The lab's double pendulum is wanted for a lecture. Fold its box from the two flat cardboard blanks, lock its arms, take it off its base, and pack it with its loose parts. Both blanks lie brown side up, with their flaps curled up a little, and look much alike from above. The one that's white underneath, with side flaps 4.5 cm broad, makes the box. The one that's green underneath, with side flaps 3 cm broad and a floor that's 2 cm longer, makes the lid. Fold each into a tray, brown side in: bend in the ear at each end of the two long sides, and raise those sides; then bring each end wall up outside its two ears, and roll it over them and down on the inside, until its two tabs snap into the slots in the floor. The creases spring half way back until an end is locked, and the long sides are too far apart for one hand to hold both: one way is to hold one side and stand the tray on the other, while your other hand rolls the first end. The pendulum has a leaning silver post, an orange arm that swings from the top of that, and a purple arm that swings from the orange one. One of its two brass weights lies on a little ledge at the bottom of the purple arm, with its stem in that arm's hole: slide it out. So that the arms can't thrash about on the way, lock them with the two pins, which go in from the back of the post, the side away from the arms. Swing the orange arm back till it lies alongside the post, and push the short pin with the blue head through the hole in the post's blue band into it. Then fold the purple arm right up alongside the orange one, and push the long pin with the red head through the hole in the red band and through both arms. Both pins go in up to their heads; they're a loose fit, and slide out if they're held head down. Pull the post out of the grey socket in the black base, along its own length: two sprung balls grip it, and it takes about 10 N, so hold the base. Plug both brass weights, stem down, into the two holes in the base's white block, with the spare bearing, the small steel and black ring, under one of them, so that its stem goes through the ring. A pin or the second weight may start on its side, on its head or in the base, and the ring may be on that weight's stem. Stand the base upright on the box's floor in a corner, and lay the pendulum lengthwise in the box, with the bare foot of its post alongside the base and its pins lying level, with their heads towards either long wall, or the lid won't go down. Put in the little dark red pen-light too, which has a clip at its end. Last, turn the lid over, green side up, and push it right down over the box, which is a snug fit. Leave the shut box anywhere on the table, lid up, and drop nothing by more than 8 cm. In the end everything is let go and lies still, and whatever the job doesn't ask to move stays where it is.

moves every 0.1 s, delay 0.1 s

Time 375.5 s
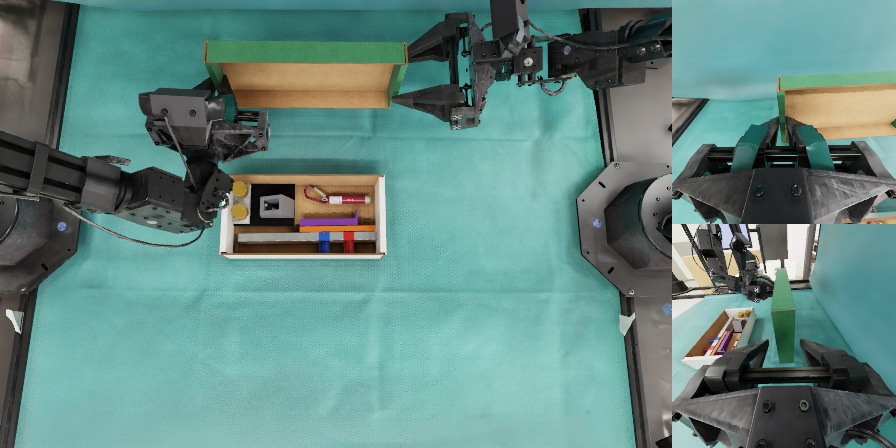C579 R521646330403525498499505600054 L464649332503526596600501496008

R497500504
R498499503
R498500503
R498500503
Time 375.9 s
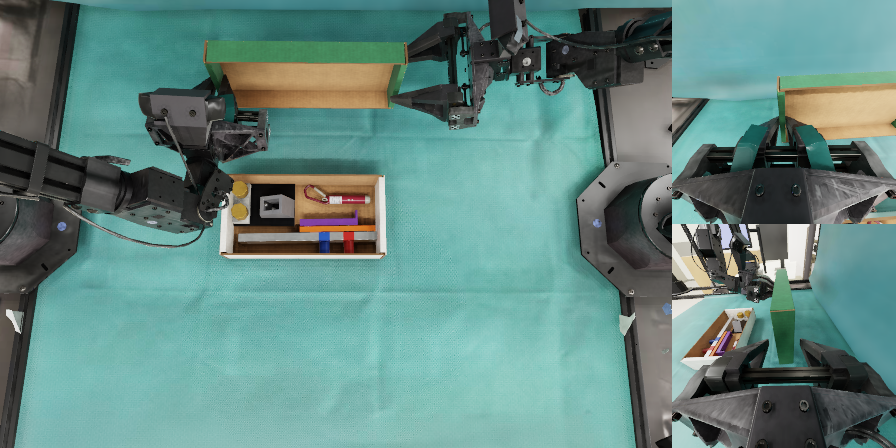C579 R521646331403524498499504600054 L464649332503526596600501496008

R499500502
hold
hold
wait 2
R500500500500500500460
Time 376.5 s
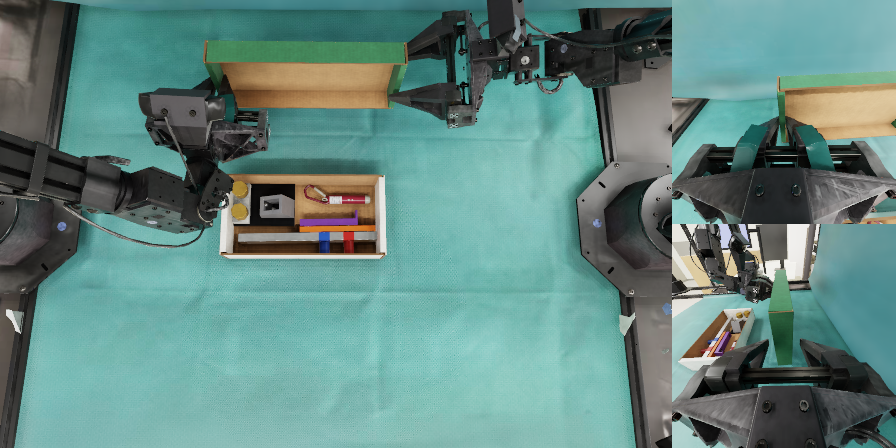C579 R521646331403524498499504600054 L464649332503526596600501496008

R500500500500500500460
R500500501500500500460
R500500500499500500470
R500500500499500500470
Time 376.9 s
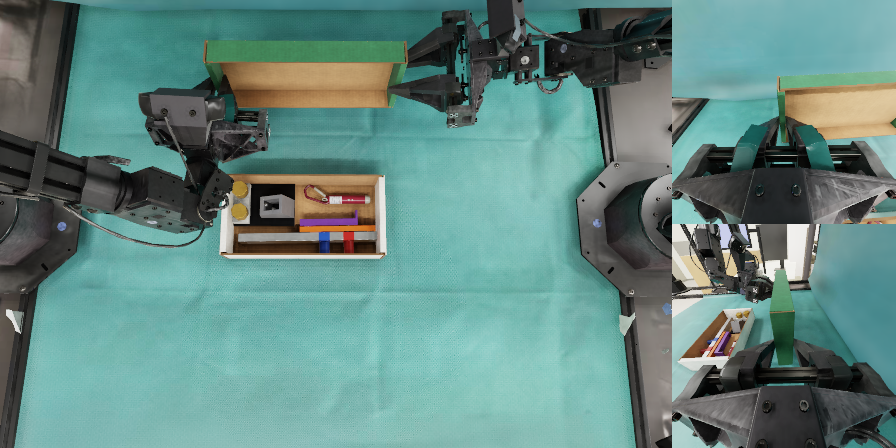C579 R521646331403524498499504600030 L464649332503526596600501496008

R500500500500500500470
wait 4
L500500500500500500521
L500500500500500500521
L500500500500500499516
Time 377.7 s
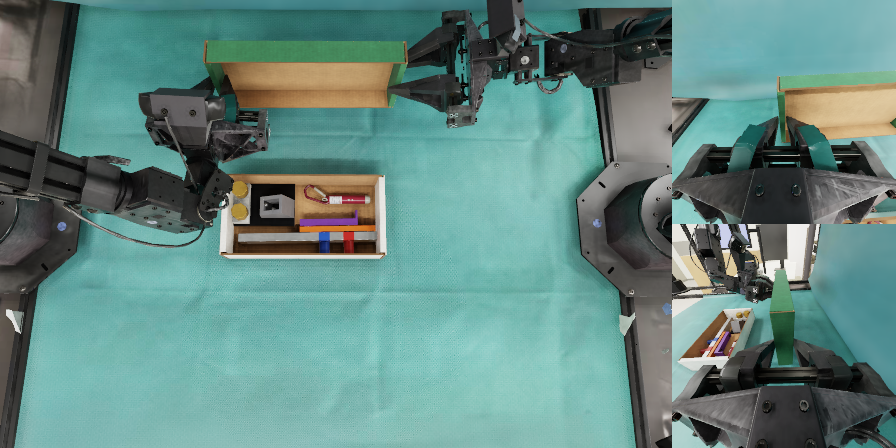C579 R521646331403524498499504600030 L464649332503526596600501496025

hold
hold
hold
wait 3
L499497488
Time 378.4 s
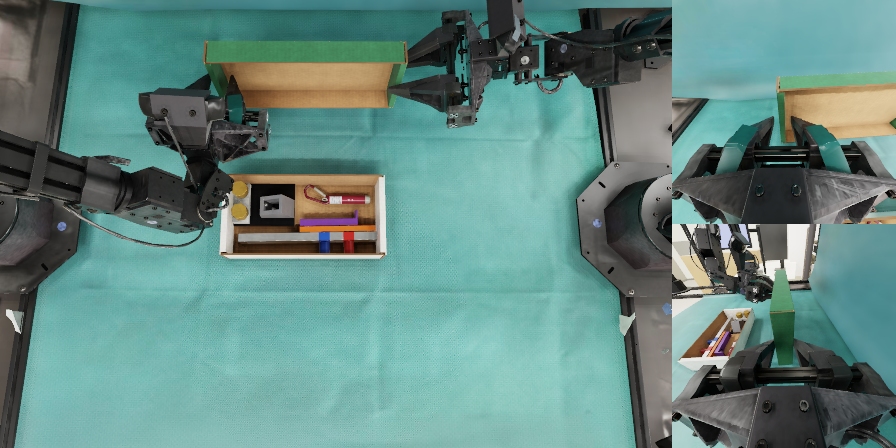C579 R521646331403524498499504600030 L464649332504526596600500496028

L499493475
L498491467
L499488464
L500491477
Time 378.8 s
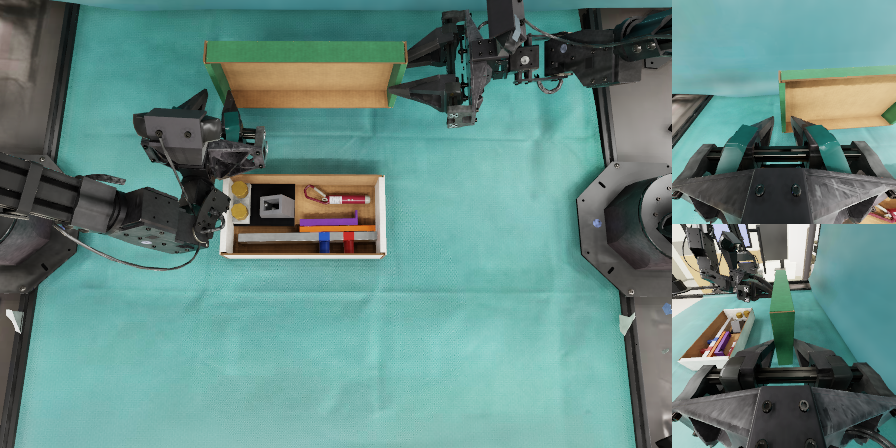C579 R521646331403524498499504600030 L463647322504526596600501496028

L501493489
L480492498
L459489500
L454491493494502505500
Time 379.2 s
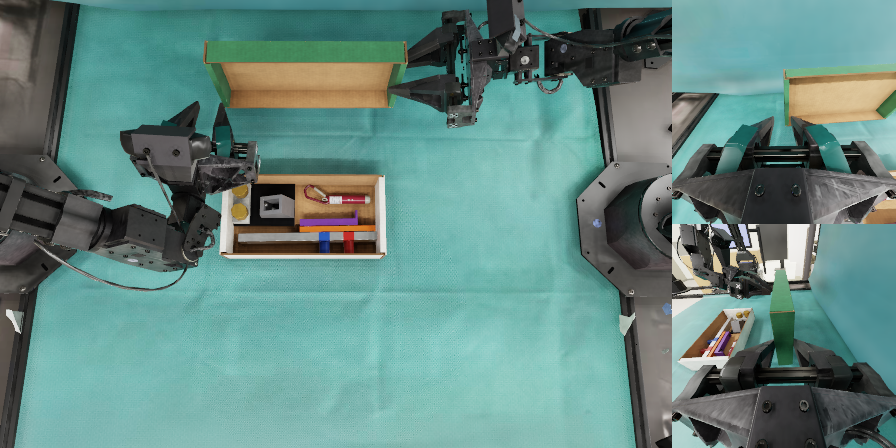C579 R521646331403524498499504600030 L457645320504526596600501496028

L461495486489504511500
L477500480480507517500
L488504478474509520500
L495505477471512520500
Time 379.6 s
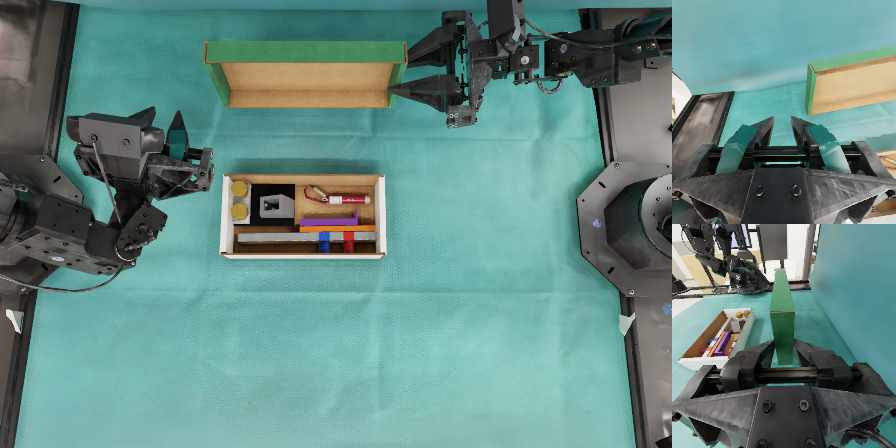C579 R521646331403524498499504600030 L447644314504546589597518486028

L498504476470514518500
R499492492511499499490 L501503476471517515500
R498484484522497499490 L502502476471519513500
R498477476529496498490 L503501475473523510500
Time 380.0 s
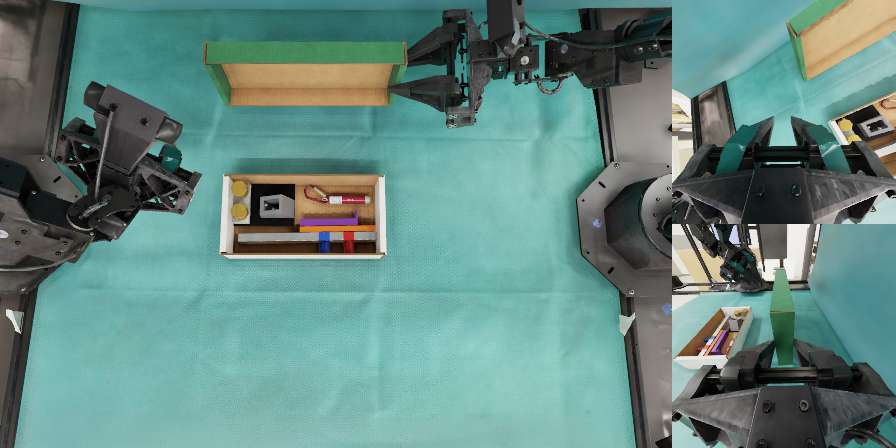C579 R520645330403525500498491600030 L445646306507575566584531456028

R498476475531495498490 L503500475474525507500
R498478475530496498490 L504499475477527503500
R499481474530497498490 L501501476479528501500
R499485471530497498490 L500502476483530498500
